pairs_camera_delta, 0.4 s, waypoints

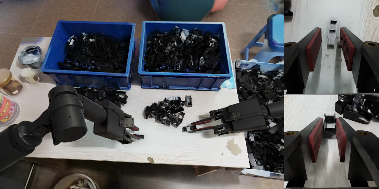R 203 122 740, -84 29 46, -7 -90 44, 18. L -26 142 722, 39 38 83, 3 90 -43, 27. Camera 754, -5 -43 -90

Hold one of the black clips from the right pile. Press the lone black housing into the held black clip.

R: position x=-2 y=+2 z=+1 rotation rx=+0.1 ry=-0.1 rz=-0.1 grip=-18 | L: position x=+1 y=+5 z=+6 rotation rx=-1.0 ry=+21.8 rz=-5.4 grip=+1
